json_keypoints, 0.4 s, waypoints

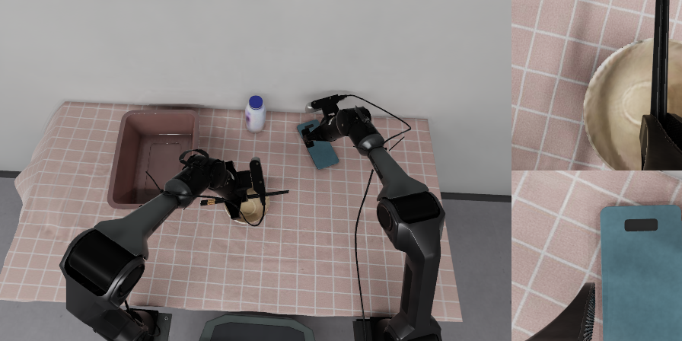R 532 -158 51, 34 14 -93, 37 -93 0, 93. L 316 65 86, 8 -32 -95, -98 -17 -3, 11. Camera 48 36 877, 40 0 -92, 3 -100 2
{"right": {"points": [490.7, -174.2, 162.4, 511.1, -105.1, 51.0, 552.5, -210.5, 50.7]}, "left": {"points": [306.4, 102.6, 198.9, 300.8, 61.9, 85.1, 331.3, 67.2, 86.0]}}

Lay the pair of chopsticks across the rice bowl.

{"right": {"points": [490.6, -174.1, 162.3, 510.8, -104.6, 50.8, 552.6, -210.9, 50.6]}, "left": {"points": [304.9, 99.4, 187.1, 289.8, 58.5, 72.8, 336.2, 66.5, 73.6]}}
